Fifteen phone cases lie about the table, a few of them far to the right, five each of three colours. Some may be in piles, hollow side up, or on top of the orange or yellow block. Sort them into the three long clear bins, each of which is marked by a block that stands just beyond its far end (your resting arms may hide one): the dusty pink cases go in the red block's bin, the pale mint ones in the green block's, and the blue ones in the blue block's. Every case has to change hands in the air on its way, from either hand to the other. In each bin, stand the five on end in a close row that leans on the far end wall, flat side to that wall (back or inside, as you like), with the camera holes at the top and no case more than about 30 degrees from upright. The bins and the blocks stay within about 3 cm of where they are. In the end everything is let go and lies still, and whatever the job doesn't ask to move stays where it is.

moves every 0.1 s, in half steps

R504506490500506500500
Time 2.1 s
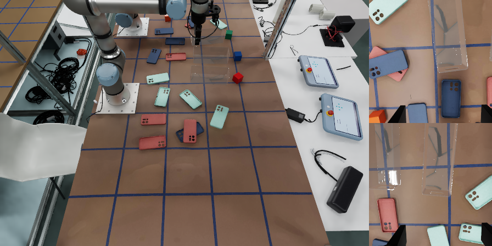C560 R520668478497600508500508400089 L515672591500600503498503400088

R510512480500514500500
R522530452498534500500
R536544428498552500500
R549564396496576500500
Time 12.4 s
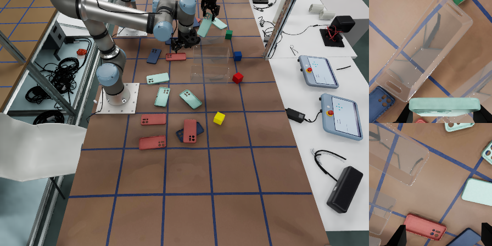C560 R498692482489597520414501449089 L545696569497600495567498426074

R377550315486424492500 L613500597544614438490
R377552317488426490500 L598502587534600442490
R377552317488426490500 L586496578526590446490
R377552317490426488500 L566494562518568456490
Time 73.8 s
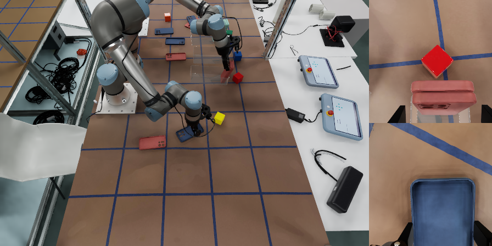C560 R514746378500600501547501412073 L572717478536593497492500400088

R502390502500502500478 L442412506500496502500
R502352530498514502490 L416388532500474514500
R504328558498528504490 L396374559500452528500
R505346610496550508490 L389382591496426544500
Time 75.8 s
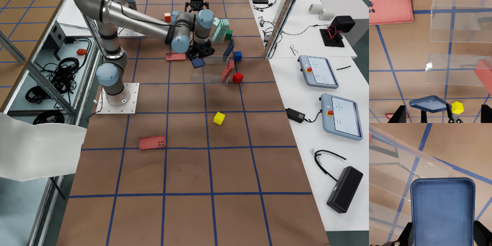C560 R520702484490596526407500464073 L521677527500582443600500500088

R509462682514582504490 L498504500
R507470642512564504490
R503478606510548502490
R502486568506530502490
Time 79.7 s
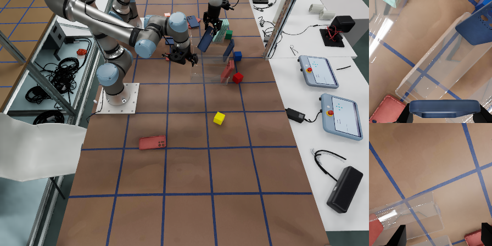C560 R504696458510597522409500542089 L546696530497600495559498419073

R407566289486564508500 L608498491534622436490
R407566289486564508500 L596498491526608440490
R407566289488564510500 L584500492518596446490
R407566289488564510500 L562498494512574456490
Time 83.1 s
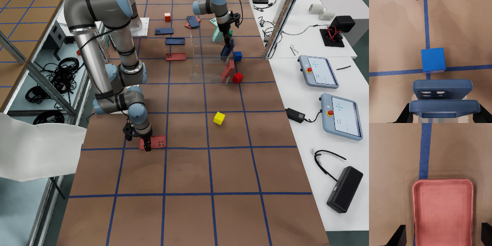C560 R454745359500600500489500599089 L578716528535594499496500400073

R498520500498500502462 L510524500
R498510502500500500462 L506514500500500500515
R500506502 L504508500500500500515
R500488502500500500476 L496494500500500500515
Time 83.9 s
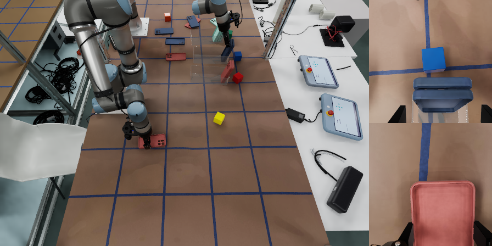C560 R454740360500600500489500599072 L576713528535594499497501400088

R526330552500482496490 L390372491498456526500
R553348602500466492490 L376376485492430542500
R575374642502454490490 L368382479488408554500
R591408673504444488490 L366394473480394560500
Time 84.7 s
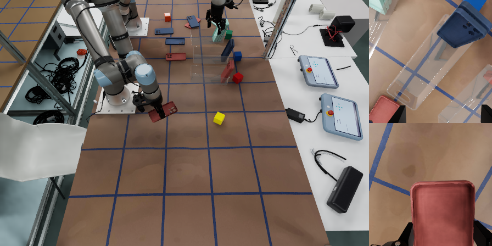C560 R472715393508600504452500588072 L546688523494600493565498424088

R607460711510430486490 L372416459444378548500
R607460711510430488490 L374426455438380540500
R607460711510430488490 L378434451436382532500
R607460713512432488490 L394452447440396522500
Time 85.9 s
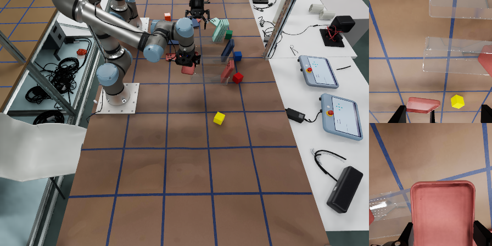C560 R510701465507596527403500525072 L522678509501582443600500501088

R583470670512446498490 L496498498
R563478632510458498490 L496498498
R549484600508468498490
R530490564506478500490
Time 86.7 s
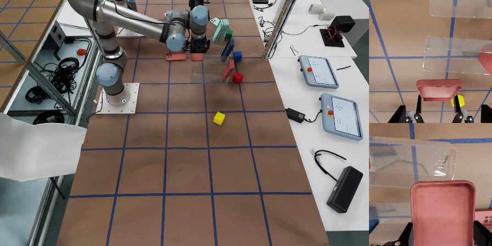C560 R521697489500594534400500499072 L521678509501582442600500501088

hold
hold
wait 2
L502510494
L502520488
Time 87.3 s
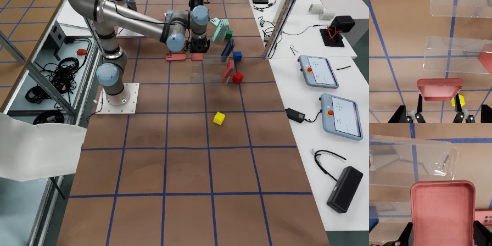C560 R522697489499594534400500498072 L521678509501582442600500501088

L502544474
L502568460502498502500
L502578454
L502582452
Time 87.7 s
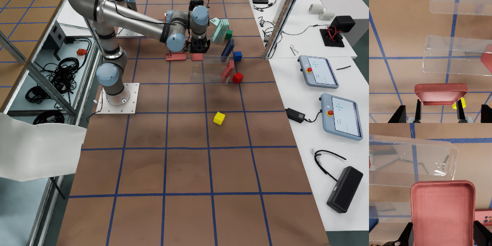C560 R522697489499594534400500498072 L521684505501582442600500502088

L502568460
L502556470
L500538480502500500462
L500524488502500500462
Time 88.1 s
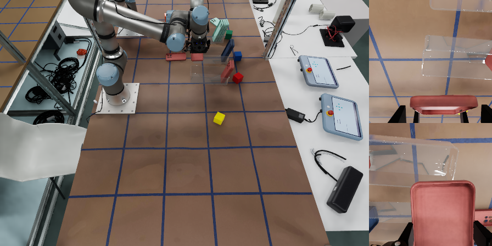C560 R522697489499594534400500498072 L521691501501582443600500502088

L500514494500500500462
L500510498
R500500500500502500517 L500508500500500500474
R500500502500502500517 L500506500500500500478
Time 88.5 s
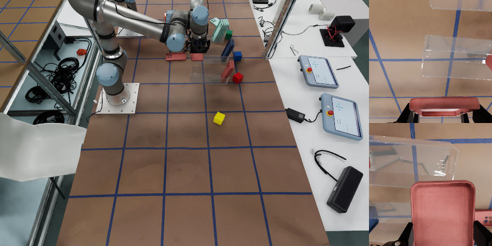C560 R522697489499594534400500498072 L521692500502582443600500502073

R500486498500502500517 L504508514500500500478
R500474492500500500517 L506508526500500502478
R502442472498500500513 L520512550510514500490
R504414452496500500500 L532514570518530500490
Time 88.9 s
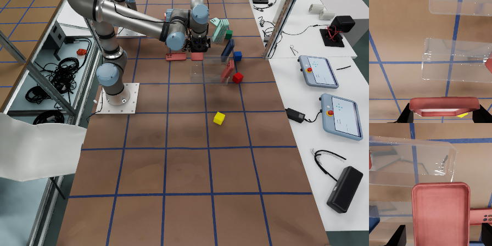C560 R522695488499594534400500499089 L522693502501582443600500502072

R509412404482500500500 L550512542534560496490
R517418362470500498500 L562514510550586492490
R523440328458498498500 L570514474560606484490
R527460306452498498500 L572512446564618476490
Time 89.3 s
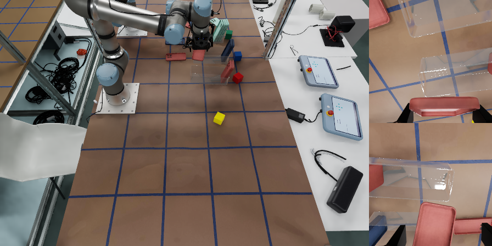C560 R524685473500597524400500498089 L529694505489592461595499470072

R525476316452498498500 L574510432564624466490
R523486330456500500500 L576510422562628460490
R519494368464500500500 L578508418556628450490
R515496400474500500500 L580508414550630444490
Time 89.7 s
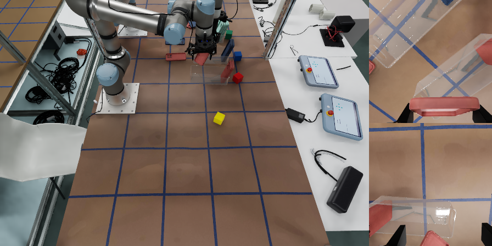C560 R526683453500600506400500498089 L538695496493599491567498426072

R510498436482500500500 L582508412540626438490
R506498462490500500500 L582506412532624436490
R504500480 L574506420522610440490
R502500490 L566504428516598444490
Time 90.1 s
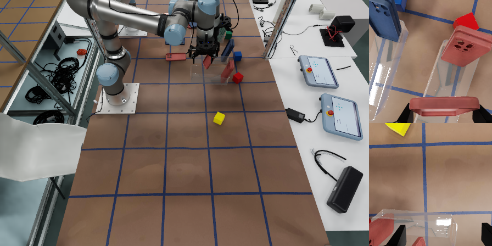C560 R527682447500600500400500498089 L548696486518598502521498402072

R502500494 L550506444510576458490
L536506458506556468490
L524502474504536480490
L514500486502522488490
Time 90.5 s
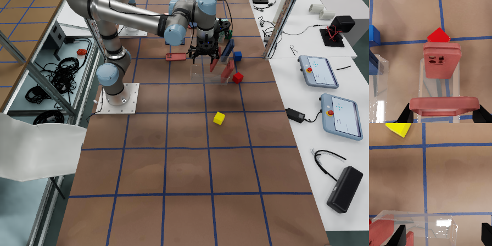C560 R527682447500600500400500498089 L553697481533594498495500400072

L508498494500512492490
L504498498500506496490
hold
hold
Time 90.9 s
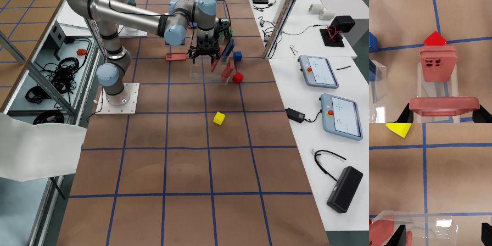C560 R527682447500600500400500498089 L554697480535594497491500400072

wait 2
L510510500
L518522498
L544550496
L566580494
L578596494
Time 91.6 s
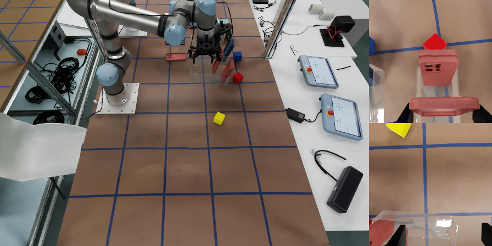C560 R527682447500600500400500498089 L557700480535594497491500400072

L582606494502500502490
L572602494
L560594496
L542576498
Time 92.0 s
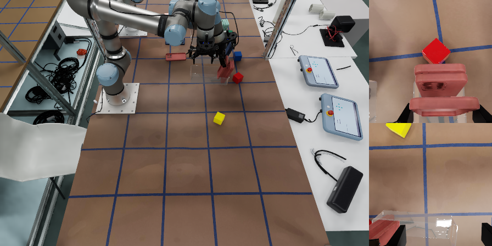C560 R527682447500600500400500498089 L566712479535594497491501400072

L530560498
L518540500
L510526500
L506516500500500502516
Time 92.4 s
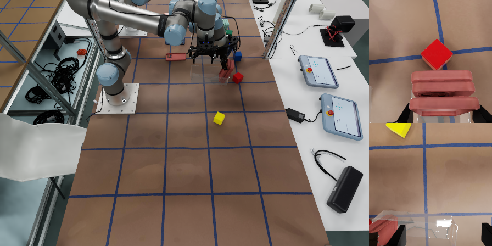C560 R527682447500600500400500498089 L569717478535594498490501400072

L504510500500500502516
L496494500500500502516
L486482502500500500516
L460446506500498502514
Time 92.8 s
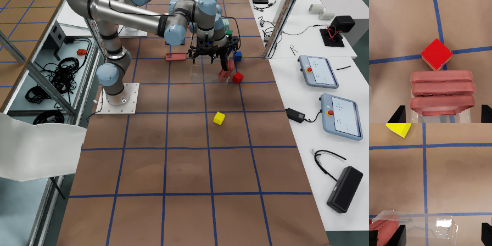C560 R527682447500600500400500498089 L569717479534594498490501400088

L436410508
L392416535500496506500
L358434563500496510500
L333474593500494516500
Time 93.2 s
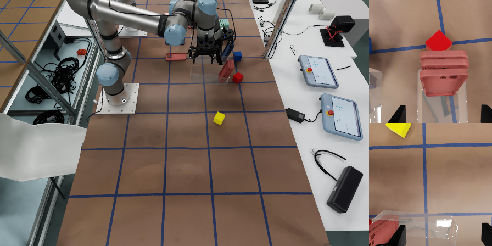C560 R527682447500600500400500498089 L558708482532595498492501400088

L317510613500492520500
L309534625500490522500
L307550633500490524500
L305558637500490524500
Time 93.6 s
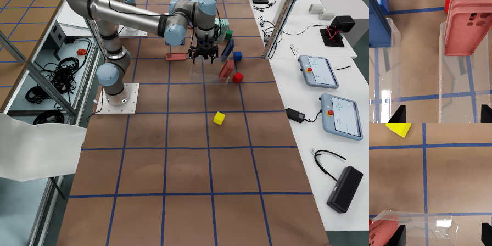C560 R527682447500600500400500498089 L535710496524597499495500400088

L305562639500490526500
L305564639500490526500
L305564639500490526500
L307564639500490524500
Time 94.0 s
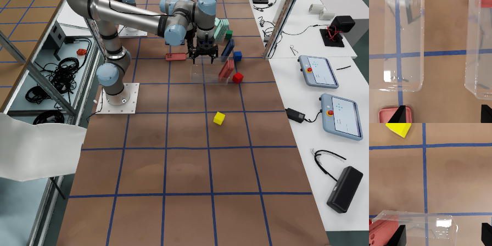C560 R527682447500600500400500498089 L512717513514599500499500400088

L309562637500490524500
L327556623500490522500
L345552611500492520500
L378540585500492516500
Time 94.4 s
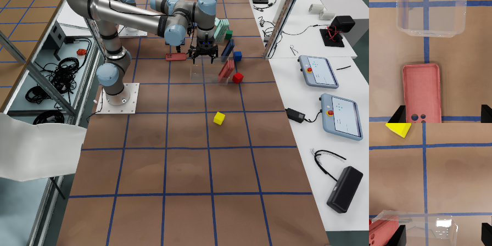C560 R527682447500600500400500498089 L491724528504600500502500400088

L408530565500494512500
L440520540500496508500
L466512524
L482506512
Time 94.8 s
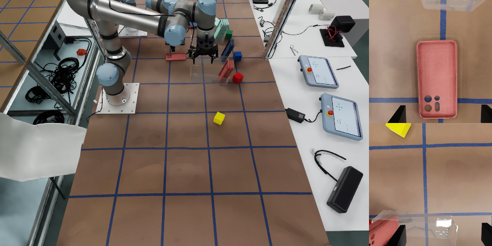C560 R527682447500600500400500498089 L482727534501600501504501400088

L492504506
L496502502
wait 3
L506510500
L514520502
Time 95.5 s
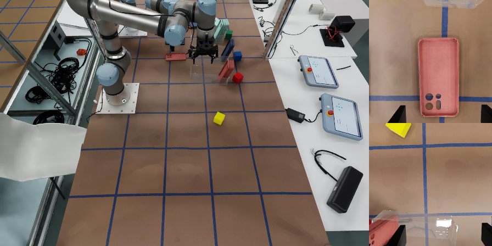C560 R527682447500600500400500498089 L481727534500600500504500400088

L530548502
L544572502
L548590502
L546600502
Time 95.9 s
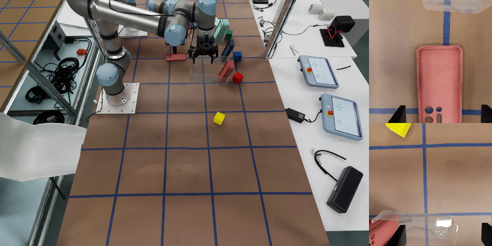C560 R527682447500600500400500498089 L486734535500600500504500400088

L534594502
L524586502
L512568502
L506552502
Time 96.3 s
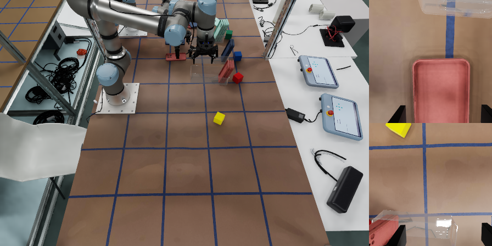C560 R527682447500600500400500498089 L489744535500600500504500400088

L502534502500500500462
L502522500500500500462
L500512500500500500462
L500508500
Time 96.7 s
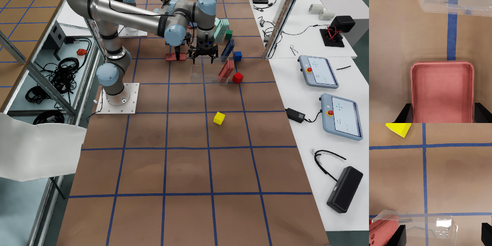C560 R527682447500600500400500498089 L489747535500600500504500400074

R498498508504500500500 L500490500500500500474
R498496516506500500500 L500474502500500500478
R494490540514500500500 L500428500500500502478
R492484560522500500500 L502386500500498500478
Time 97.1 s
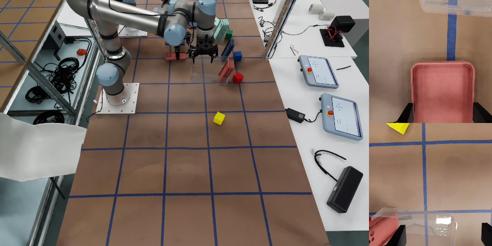C560 R527682448500600502400500498089 L489746535500600500504500400072

R489474594534500500500 L518344492498476506490
R487468620544500500500 L534314486498454510490
R483464644552500502500 L560322474494416518490
R481460658556500502500 L582338466490384524490
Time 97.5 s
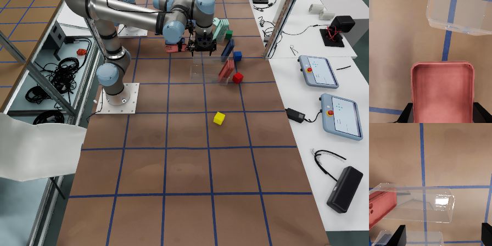C560 R525679462500598519400500498089 L493725533496600499522500402072

R481464668560500502500 L598362457484360528490
R481466674560500502500 L608382453480346530490
R481478666556500502500 L614398451474340528490
R481488658552500502500 L616406449470338526490
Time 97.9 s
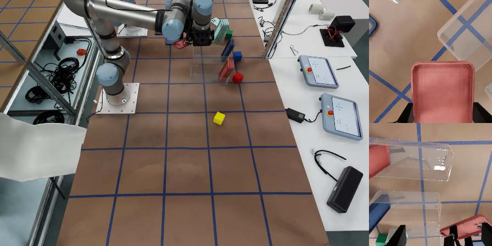C560 R524675480499592540400500498089 L504711528490599488569498427072

R485502636542500502500 L608416453470352520490
R489514616532500500500 L600426457472366514490
R490520584522500500500 L580442468478396510490
R494524560514500500500 L560456476482422506490
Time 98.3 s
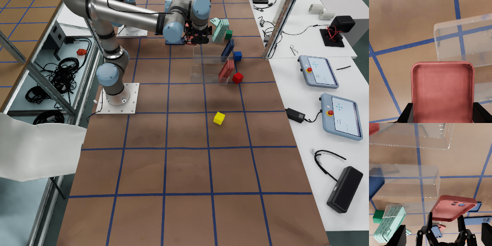C560 R522676496499583555400500498089 L517700522496595470599499484072

R496520536508500500500 L540472484488450504490
R498514522 L524484490492470502490
R498508512 L514490494496484500490
R500504506 L508494498498492500490
